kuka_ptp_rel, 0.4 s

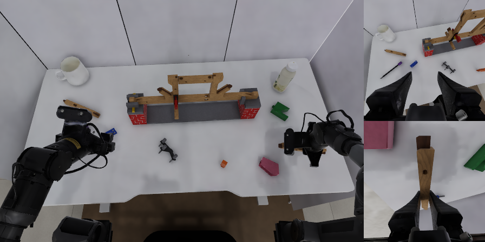R joints -8 94 -42 -19 35 -78, 271 -393 63, 13 -21 -97, 98 -10 15, 18. L joints -11 50 -45 0 50 0, 239 264 249, 60 -11 -79, -17 -99 0, 59. Camera -5 23 834, 44 2 -90, 1 -100 -2

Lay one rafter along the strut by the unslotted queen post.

R: PTP_REL {A1 3.41, A2 -1.20, A3 -0.96, A4 10.86, A5 -5.62, A6 -2.80}
R: GRIP(0.0)
L: GRIP(59.7)
